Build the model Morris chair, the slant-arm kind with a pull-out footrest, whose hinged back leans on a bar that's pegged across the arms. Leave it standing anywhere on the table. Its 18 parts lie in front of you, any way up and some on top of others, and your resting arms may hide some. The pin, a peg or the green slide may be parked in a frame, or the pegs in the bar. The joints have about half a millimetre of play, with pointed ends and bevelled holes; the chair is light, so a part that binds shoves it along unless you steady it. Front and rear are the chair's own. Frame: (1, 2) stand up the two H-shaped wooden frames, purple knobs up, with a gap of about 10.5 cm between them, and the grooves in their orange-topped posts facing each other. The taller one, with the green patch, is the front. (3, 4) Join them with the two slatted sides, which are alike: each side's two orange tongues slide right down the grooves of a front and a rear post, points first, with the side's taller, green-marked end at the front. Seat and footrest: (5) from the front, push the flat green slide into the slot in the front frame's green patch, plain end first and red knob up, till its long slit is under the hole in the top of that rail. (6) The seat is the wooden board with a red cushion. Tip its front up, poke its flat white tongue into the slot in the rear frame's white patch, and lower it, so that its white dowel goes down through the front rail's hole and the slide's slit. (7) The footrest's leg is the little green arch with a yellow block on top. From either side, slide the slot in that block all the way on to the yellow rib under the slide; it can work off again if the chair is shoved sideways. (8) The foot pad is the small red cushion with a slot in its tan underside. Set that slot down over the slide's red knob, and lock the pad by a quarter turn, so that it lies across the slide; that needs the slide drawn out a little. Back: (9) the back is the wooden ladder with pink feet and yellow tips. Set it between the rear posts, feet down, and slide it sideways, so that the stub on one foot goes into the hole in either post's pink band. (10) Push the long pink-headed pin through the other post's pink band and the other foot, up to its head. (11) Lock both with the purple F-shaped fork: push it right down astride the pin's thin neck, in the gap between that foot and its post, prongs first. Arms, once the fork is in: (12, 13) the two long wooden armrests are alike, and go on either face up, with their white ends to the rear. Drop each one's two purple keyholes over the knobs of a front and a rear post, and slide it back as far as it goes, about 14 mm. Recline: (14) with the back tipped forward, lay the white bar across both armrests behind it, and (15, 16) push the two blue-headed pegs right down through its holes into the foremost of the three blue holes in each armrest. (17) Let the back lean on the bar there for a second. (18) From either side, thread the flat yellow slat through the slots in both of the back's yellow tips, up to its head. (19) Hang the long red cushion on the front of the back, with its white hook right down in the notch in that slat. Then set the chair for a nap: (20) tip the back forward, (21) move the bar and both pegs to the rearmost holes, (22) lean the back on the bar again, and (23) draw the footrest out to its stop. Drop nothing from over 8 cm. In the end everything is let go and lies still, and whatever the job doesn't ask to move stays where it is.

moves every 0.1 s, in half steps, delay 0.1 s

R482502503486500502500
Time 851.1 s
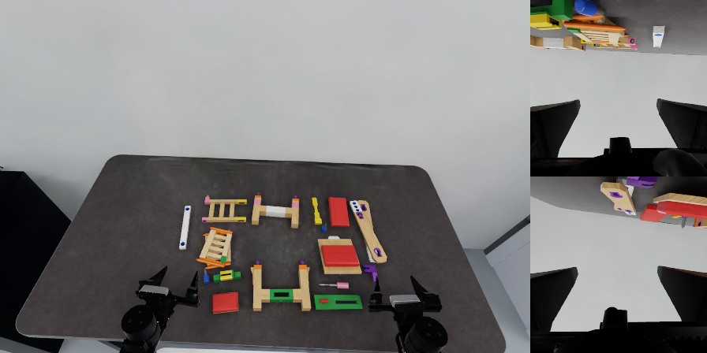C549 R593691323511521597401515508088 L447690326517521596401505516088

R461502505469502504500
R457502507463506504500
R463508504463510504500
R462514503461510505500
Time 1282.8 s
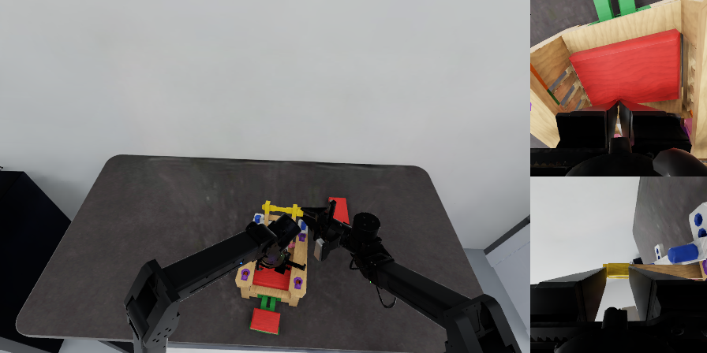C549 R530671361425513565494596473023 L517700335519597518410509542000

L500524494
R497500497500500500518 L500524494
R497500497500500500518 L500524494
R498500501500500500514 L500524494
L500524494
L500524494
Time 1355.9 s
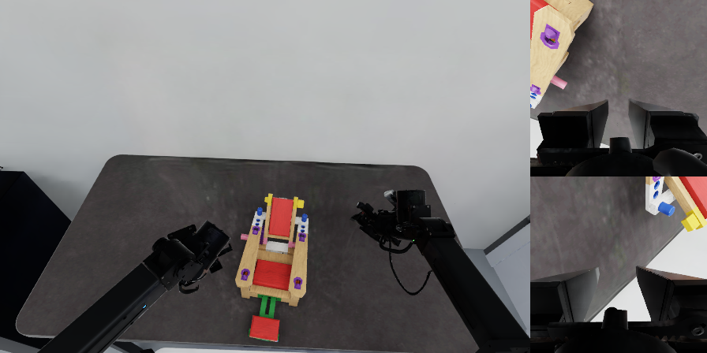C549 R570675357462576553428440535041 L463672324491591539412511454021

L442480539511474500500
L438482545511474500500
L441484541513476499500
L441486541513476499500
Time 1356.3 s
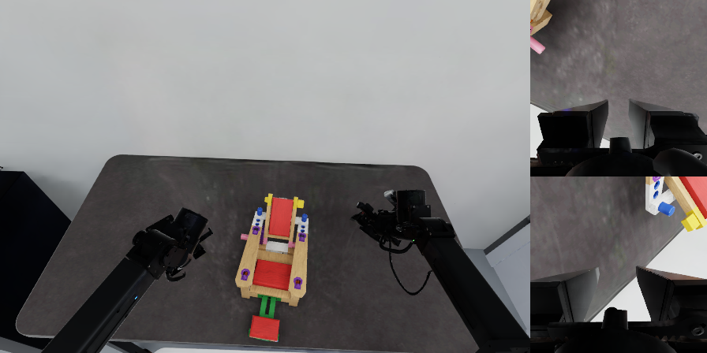C549 R570675357462576553428440535041 L452670331484590541422514440021

L438490543513474499500
L441492541511474500500
L442496543511476500500
L436498545511474500500
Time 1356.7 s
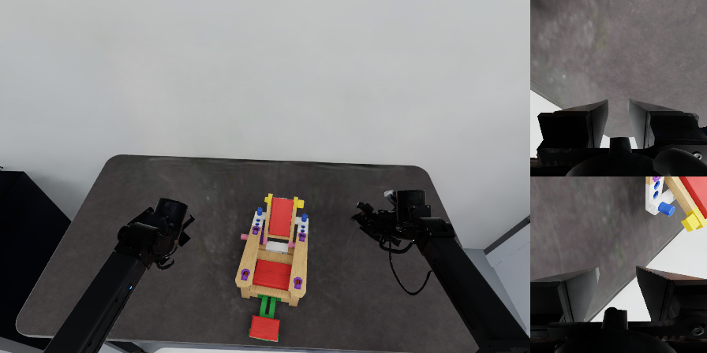C549 R570675357462576553428440535041 L440670338478588542433518428021

L436496545513474501500
L439502547513476501500
L437504547512476502500
L438508545510476503500
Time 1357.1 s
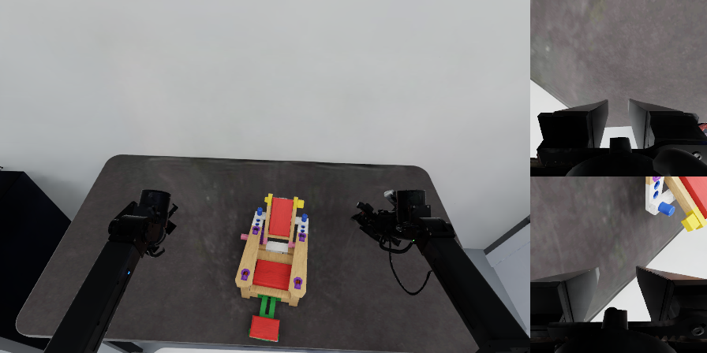C549 R570675357462576553428440535041 L428672345471586542446522419021

L458502530510484503500
L468500526510488503500
L469506524508488503500
L468512522506488504500
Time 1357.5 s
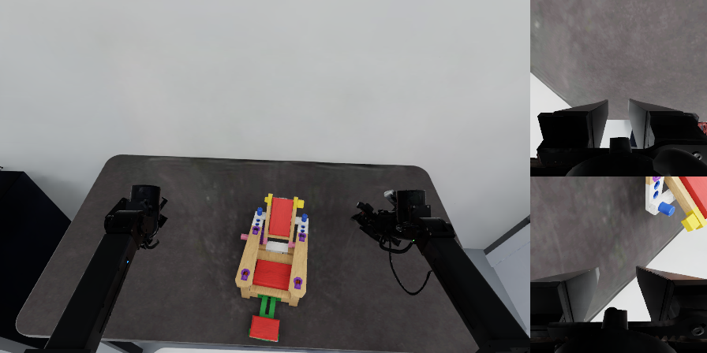C549 R570675357462576553428440535041 L421674350467584542453524415021

L471508518506490504500
L476504516505490502500
L479502513505492502500
L481500512505492502500
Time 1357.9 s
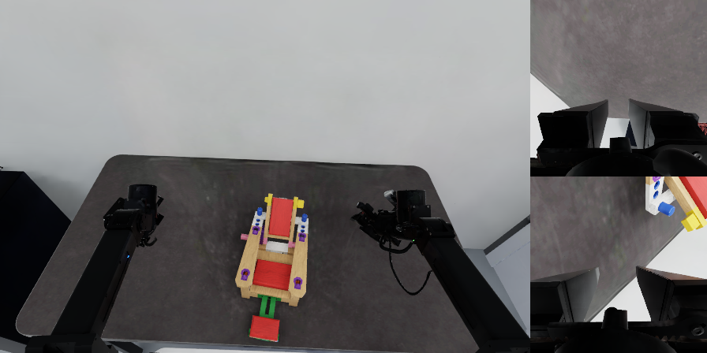C549 R570675357462576553428440535041 L417677353465584542457525413021

L481500512505494502500
L481502512503494503500
L483502511503494503500
L488500507503494503500
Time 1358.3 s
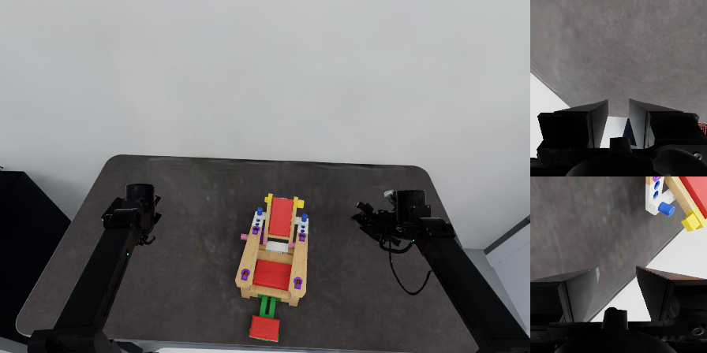C549 R570675357462576553428440535041 L415678355464583542459526413021

L491496504503496503500
L493494503
L493494503
L493494503
L493494503
L493494503
L493494503
L494496502
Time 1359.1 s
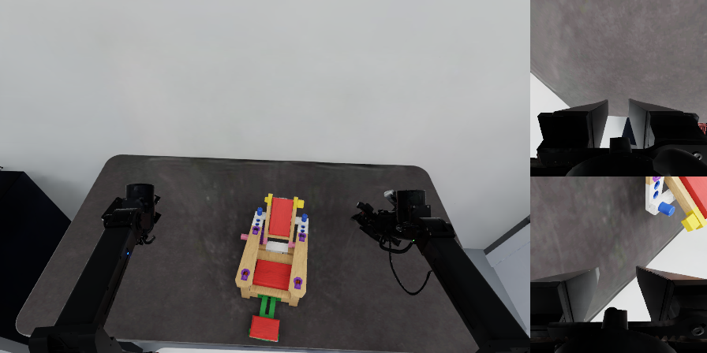C549 R570675357462576553428440535041 L414678355463583542459526412021

L496496502
hold
hold
hold
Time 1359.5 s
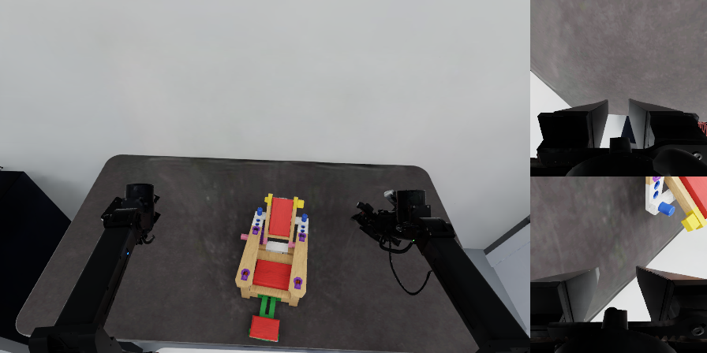C549 R570675357462576553428440535041 L414678355462582542460526412021

hold
hold
hold
hold
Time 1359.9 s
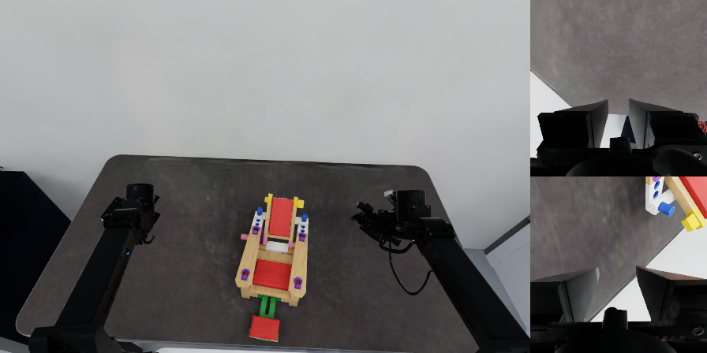C549 R570675357462576553428440535041 L414678355462582542460526412021

hold
hold
hold
hold
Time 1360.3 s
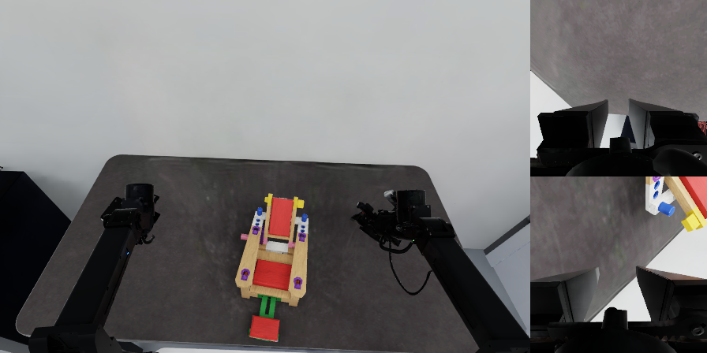C549 R570675357462576553428440535041 L414678355462582542460526412021

hold
hold
hold
hold
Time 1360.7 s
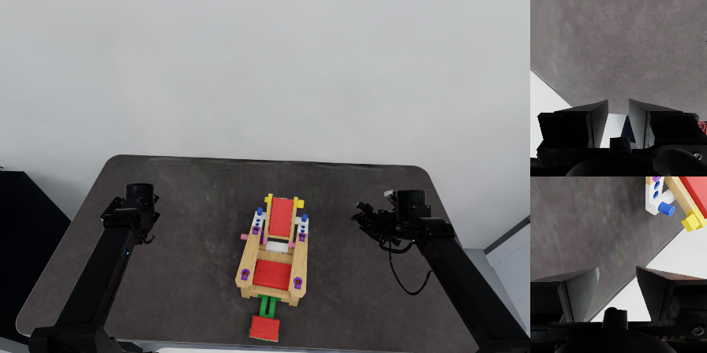C549 R570675357462576553428440535041 L414678355462582542460526412021

done
